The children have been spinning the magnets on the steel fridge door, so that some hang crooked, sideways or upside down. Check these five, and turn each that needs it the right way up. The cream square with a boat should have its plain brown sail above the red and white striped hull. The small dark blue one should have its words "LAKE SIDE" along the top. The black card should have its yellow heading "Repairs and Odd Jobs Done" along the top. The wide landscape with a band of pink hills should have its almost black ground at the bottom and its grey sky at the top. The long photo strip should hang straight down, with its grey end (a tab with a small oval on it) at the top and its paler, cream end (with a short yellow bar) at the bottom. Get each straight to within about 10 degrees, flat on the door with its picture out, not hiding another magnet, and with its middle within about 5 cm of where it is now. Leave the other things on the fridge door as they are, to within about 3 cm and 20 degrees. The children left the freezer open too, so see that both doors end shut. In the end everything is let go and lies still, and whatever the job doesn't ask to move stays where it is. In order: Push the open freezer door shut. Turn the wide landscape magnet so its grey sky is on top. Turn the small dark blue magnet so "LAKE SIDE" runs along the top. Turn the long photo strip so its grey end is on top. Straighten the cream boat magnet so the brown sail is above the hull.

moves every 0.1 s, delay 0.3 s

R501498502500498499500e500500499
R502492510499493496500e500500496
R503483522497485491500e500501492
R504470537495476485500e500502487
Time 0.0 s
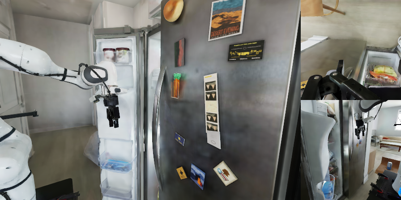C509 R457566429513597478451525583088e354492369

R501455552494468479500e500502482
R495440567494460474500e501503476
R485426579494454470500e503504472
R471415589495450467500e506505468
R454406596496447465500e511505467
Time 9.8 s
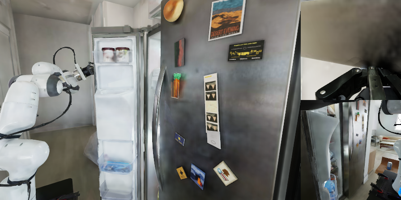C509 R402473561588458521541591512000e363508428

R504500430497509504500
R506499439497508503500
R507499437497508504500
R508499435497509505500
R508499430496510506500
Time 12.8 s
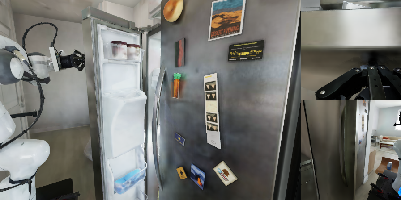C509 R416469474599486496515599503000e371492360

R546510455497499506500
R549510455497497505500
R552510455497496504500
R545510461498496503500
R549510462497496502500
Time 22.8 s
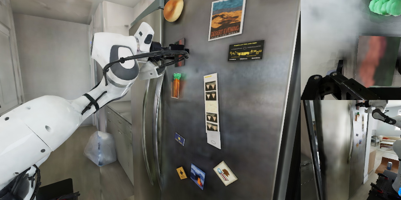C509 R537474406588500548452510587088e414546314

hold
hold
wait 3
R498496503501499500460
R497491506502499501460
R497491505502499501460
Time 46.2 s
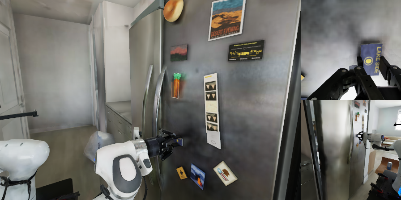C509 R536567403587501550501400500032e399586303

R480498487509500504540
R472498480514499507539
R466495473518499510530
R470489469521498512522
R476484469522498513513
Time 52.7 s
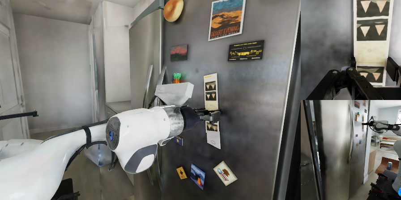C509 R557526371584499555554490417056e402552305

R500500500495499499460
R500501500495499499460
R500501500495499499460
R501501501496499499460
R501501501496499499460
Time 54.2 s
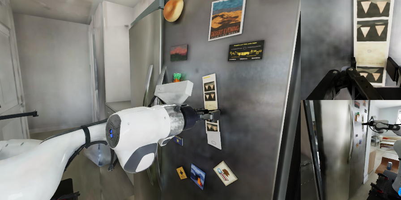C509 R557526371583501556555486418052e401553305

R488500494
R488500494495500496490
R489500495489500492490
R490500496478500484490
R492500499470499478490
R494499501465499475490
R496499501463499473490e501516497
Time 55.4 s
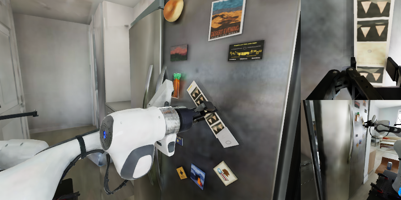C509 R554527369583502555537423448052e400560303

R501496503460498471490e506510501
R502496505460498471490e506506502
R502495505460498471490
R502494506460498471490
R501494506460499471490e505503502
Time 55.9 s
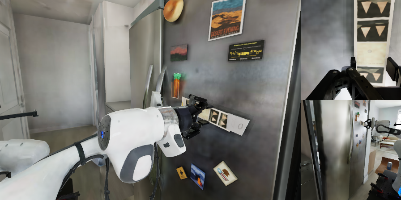C509 R554528368584502555504400498052e400565302

R501494505460499471490e505501502
R501495505459499471490
R501495505459499470490
R501495505459499470490
R502494505459498470490e504499502
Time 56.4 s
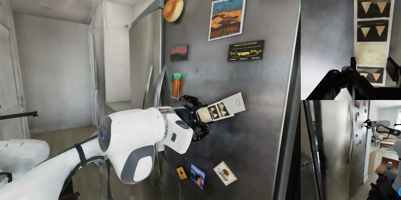C509 R554528368584502555474414544052e401567302

R502494506459498470490e504496502
R501494506467498476490
R501493506476499482490
R501493506483499487490e501485501
R501493506486499489490e501483501
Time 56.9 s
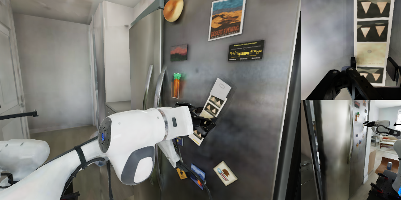C509 R554528368584502555450462578052e401569302

R502493506488499490490
R502493507490499491490
R502493508493500494490e501476502
R503493508496500496490e501474503
R504493509498500497490
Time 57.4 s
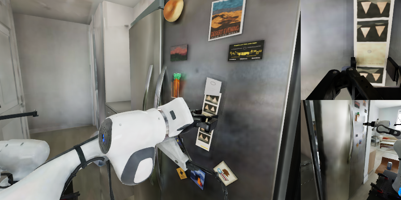C509 R554528367583502555445490583052e401569302

R505495509
R507495509
R508496508e504471505
R509495507e504470505
R509495507
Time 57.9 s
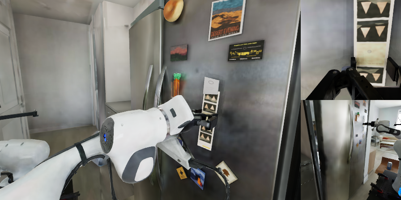C509 R554527369583502556444493583052e402567303

R509494506498502498490
R509494505498502498490
R508495503
R507495502
R505495501
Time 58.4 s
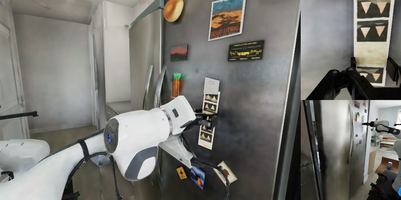C509 R556528371582501557443493582052e403565303

R505495501
R505495501
R505495502
R504495502
R504495502
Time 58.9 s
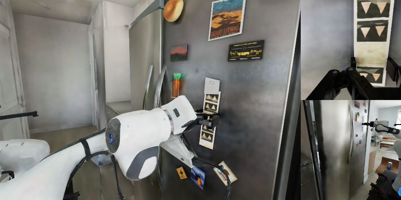C509 R556527371582500557443494582052e403564304

R504495501
R504495502
R504495502
R503495501499501500536
R502495500499501500536
R492495494500501500536
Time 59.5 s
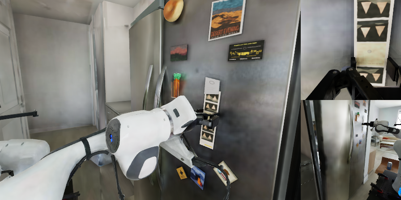C509 R556527371583501556444494582052e403562304

R482496488502501501529
R474502482504501503520
R467508479506500504511e462501486
R469516481508499505500
R473524485508499505500
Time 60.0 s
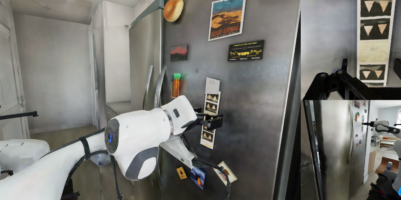C509 R556527368583501555445492583085e401562303

R483531491508498505500
R490534495509497504500
R495535498510497504500
R498534499510497503500e497527498
R499534498510497503500e497526498
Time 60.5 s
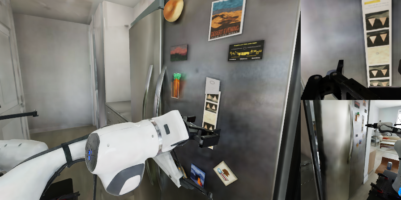C509 R550535359584503554448482583088e393564300

R499532497510497503500
R499530497510498502500
R500530496510498502500
R501530495510499502500e498525500
R502530494510499503500e499524501
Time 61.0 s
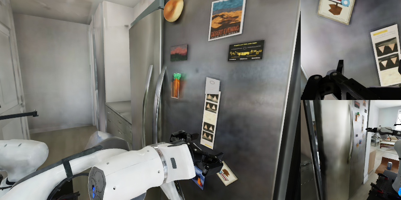C509 R552550356583504556448469580088e392571299

R504530494510499503500
R504529494510499503500
R509528498510499503500e506521504
R513528502510498503500e511519506
R519521509509498502500
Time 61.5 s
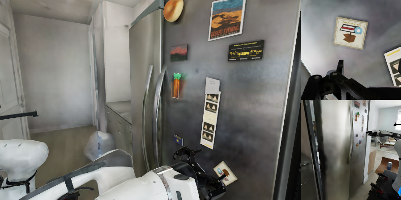C509 R555564353583504556451456575088e393578300

R521512512507498502500
R521506514506499501500
R515502511505499500500
R512499509504499500500e513497505
R510498507503500499500e511494503
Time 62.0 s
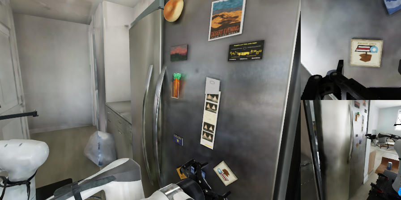C509 R561575354582503557453445570088e397583301

R509496506
R509493507
R509492507500500500500
R509492507
R509492507
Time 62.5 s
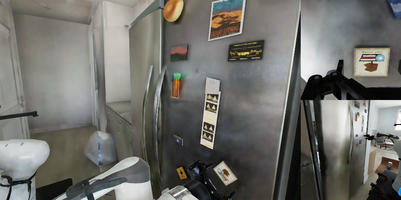C509 R564577356582501558453443567088e401583303

R507491505
R505491504e505487501
R503491503e503487500
R501491502
R500491502
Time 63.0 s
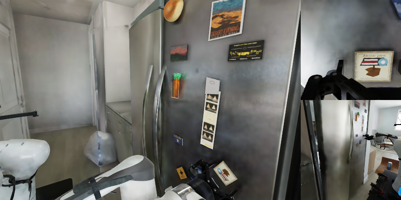C509 R567577358582501558453442567088e404582304

R500492502
R500494502
R500496502
R500498502
hold
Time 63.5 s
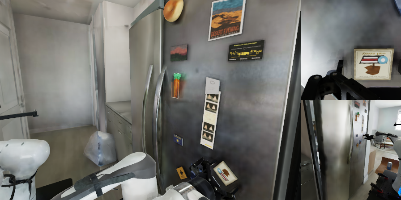C509 R568575358582501558453442567088e405580304

hold
hold
hold
R498501500500500499460
R498502500499500499460
R498502500500500499460
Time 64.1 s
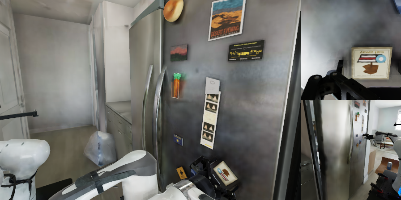C509 R568575359582501558453443567088e405579304

R498502500500500499460
R497502501500500500460
R498502502500500500460
R499502502500500500460
R499502502500500500460
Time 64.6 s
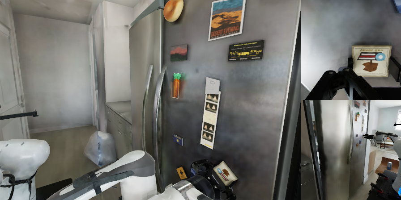C509 R567575358582501557453444568060e404579304

R499502503
R499502503
R499502503
R499502502
R499502503
R499502503
R493502499
R488502495
R485502493
R484502491
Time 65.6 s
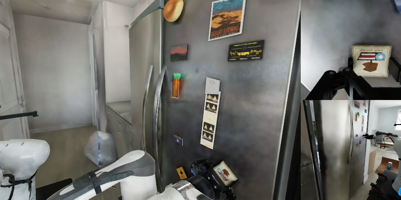C509 R567575358582501557453444568060e404579304

R486502489494499496490
R489501490489499492490
R492501493477499484490e491505497
R493501498468498477490e494508498
R494502499468498477490
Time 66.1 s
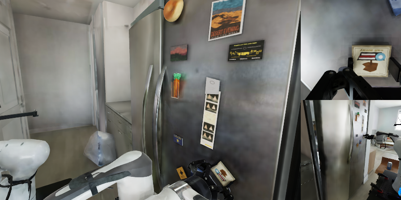C509 R565575356582501557452448570060e402579303

R495502499472498480490
R495502499478498484490
R496502499483498488490
R497502499490498492490
R498503499495498495490
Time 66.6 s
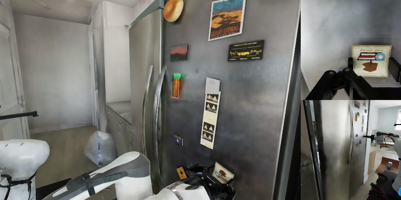C509 R564575356582501557444485582060e401579303

R499503500497498497490e499502500
R501503500499498498490e500500500
R502502501
R503499503
R504497503
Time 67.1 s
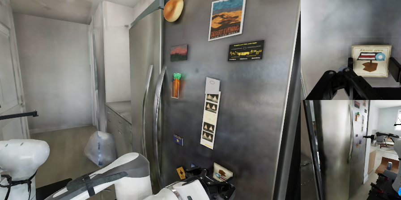C509 R564575357582501557443499582060e401580303

R505496503
R506496501
R507496500
R507496498e505492501
R506496497e504492501
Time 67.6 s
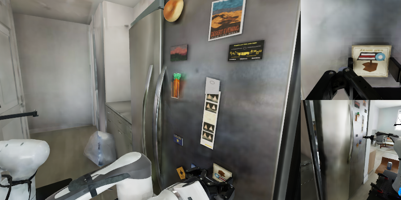C509 R564576358582500557443500582060e402580303

R505495495
R504494494
R503495492
R503495492
R503496493
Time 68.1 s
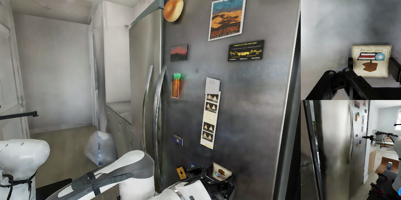C509 R565576360581500558442499581060e403579303

R502498495
R500499497
hold
R499501501
R499501502
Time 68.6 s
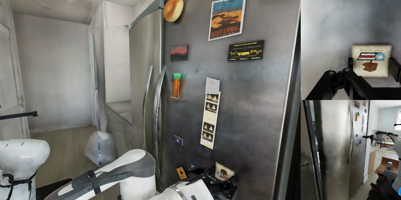C509 R566575358582500557443500582060e403578303

R498501502
R500501503
R502501503
R502501502
R502501501
hold
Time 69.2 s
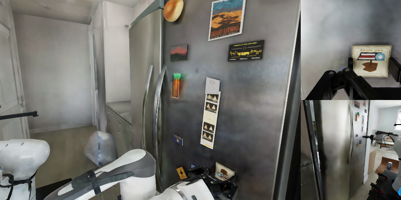C509 R566575358582500558442500582060e404578303

hold
R501501499500500500528
R500501499500500500528
R491500493500500500528
R482499487500500500521
